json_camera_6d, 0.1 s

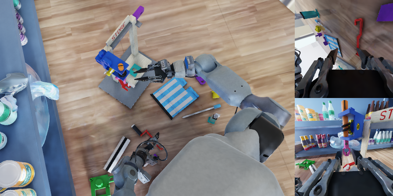R -46 -94 1214, -99 15 0, -15 -95 26, 28. L 32 186 1382, 41 -46 79, -61 50 61, 60. Camera 1433, 0 -27 -96
{"right": {"position": [-0.046, -0.094, 1.214], "rotation": [-0.039, -0.261, -0.964, -0.148, -0.953, 0.264], "gripper": 0.028}, "left": {"position": [0.032, 0.186, 1.382], "rotation": [0.677, 0.732, 0.076, -0.614, 0.504, 0.608], "gripper": 0.060}}

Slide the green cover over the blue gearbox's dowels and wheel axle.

{"right": {"position": [-0.047, -0.094, 1.214], "rotation": [-0.040, -0.262, -0.964, -0.148, -0.953, 0.265], "gripper": 0.029}, "left": {"position": [0.024, 0.212, 1.374], "rotation": [0.657, 0.746, 0.111, -0.682, 0.525, 0.509], "gripper": 0.060}}
